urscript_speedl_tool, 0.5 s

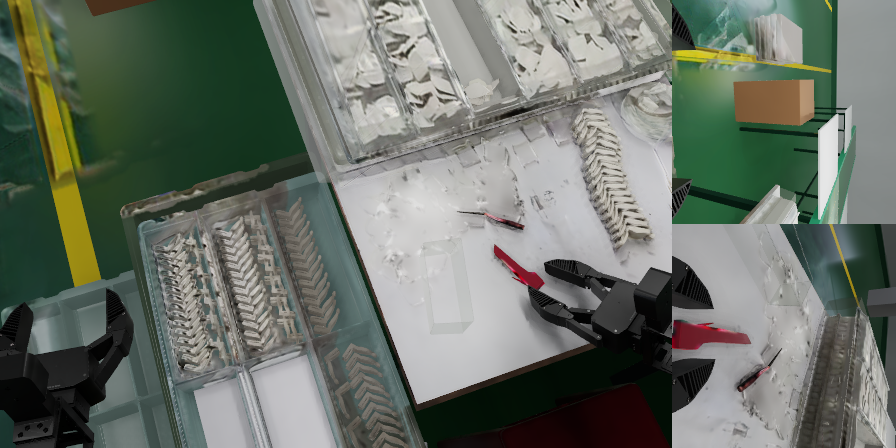R 303 943 315, -69 44 57, 64 0 77, 42. L -320 782 249, -16 28 95, 98 -2 17, 94. Camera 969, 0 92 40, 100 0 0

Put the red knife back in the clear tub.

speedl(in_tool([-0.008, 0.000, 0.008, -0.01, 0.01, 0.00]), a=5) # right
rq_move(255) # right
speedl(in_tool([0.000, 0.000, 0.000, 0.00, 0.00, 0.00]), a=5) # left
rq_move(0) # left
